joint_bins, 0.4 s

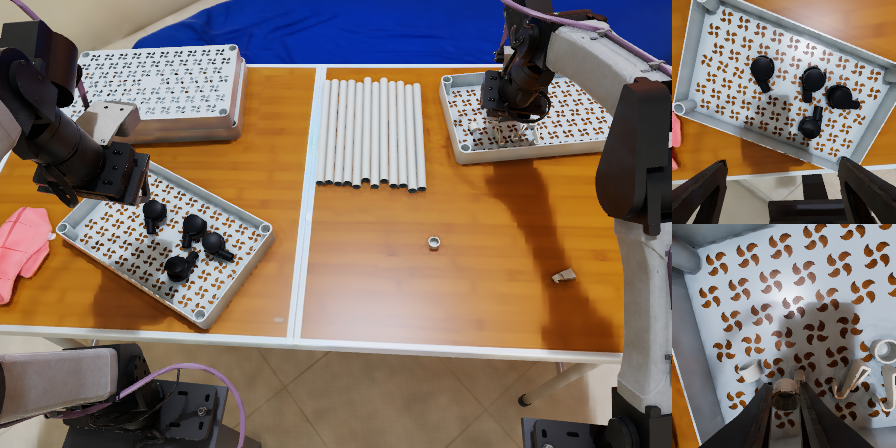R joints 12 141 120 -51 -1 15, 540 -192 52, 31 8 -95, -4 -100 -9, 17. L joints 10 74 67 -71 0 14, 244 356 193, 21 5 -98, -6 -100 -6, 70. Camera -73 2 704, 49 9 -87, 10 -99 -5

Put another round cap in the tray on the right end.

128 132 126 133 127 127 95 128 128 128 128 128 128 199
